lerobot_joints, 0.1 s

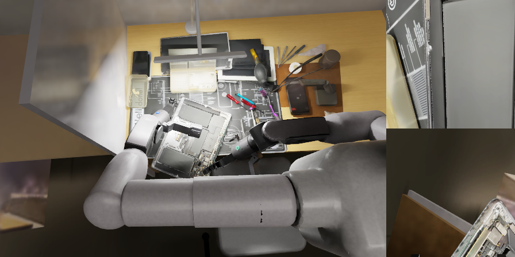R joints 38 -5 -90 -87 -50 -20 55, 114 279 22, -21 55 -81, -28 76 59, 70. L joints -36 84 86 -88 20 -13 7, 395 406 9, 65 -31 -69, -63 29 -72, 0. Camera 12 361 899, 29 -2 -96, -8 -100 0
{"right_j1.pos": 38.4, "right_j2.pos": -4.8, "right_j3.pos": -90.4, "right_j4.pos": -86.7, "right_j5.pos": -50.1, "right_j6.pos": -19.7, "right_j7.pos": 54.9, "right_grip.pos": 100, "left_j1.pos": -35.8, "left_j2.pos": 84.3, "left_j3.pos": 86.0, "left_j4.pos": -88.4, "left_j5.pos": 19.8, "left_j6.pos": -12.6, "left_j7.pos": 7.0, "left_grip.pos": 0}

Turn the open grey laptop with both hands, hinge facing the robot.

{"right_j1.pos": 38.7, "right_j2.pos": -5.0, "right_j3.pos": -90.1, "right_j4.pos": -86.6, "right_j5.pos": -49.9, "right_j6.pos": -19.4, "right_j7.pos": 55.7, "right_grip.pos": 100, "left_j1.pos": -35.8, "left_j2.pos": 84.3, "left_j3.pos": 86.0, "left_j4.pos": -88.4, "left_j5.pos": 19.8, "left_j6.pos": -12.6, "left_j7.pos": 7.0, "left_grip.pos": 0}
